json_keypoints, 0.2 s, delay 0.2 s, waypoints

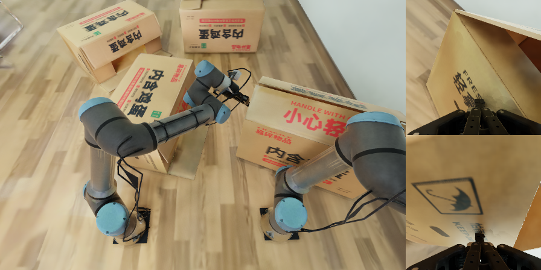R 232 -821 298, 93 23 -28, 28 3 96, 0. L 503 -242 299, -5 -72 -69, -75 -42 50, 0. Camera -182 -19 1060, 56 1 -83, -2 -100 -2
{"right": {"points": [119.9, -848.2, 332.4, 228.8, -821.0, 288.7, 234.5, -820.4, 307.9]}, "left": {"points": [509.4, -155.6, 381.5, 495.5, -246.5, 303.8, 510.6, -238.0, 293.8]}}

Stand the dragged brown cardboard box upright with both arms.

{"right": {"points": [120.4, -846.1, 318.4, 228.9, -817.4, 274.7, 234.6, -816.9, 293.8]}, "left": {"points": [503.3, -158.4, 371.0, 488.5, -249.6, 293.7, 503.7, -241.3, 283.6]}}
